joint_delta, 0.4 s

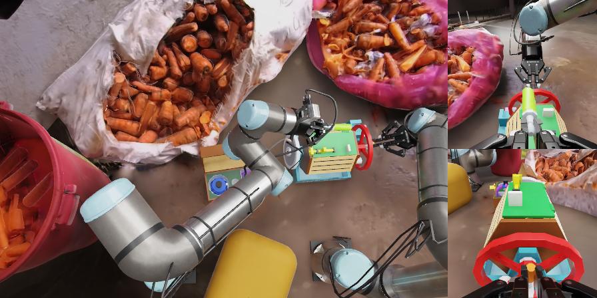R joints -116 -106 -103 -95 134 47, 415 -440 177, -5 80 -60, 100 6 -1, 11. L joints 39 -79 107 -168 -119 -157, 430 -217 321, 5 -82 -57, -100 -6 0, 10. Camera 136 112 1256, 24 -1 -97, -2 -100 1

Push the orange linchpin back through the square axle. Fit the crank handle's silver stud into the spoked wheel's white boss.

R500490488521499500489 L500500500500500500490
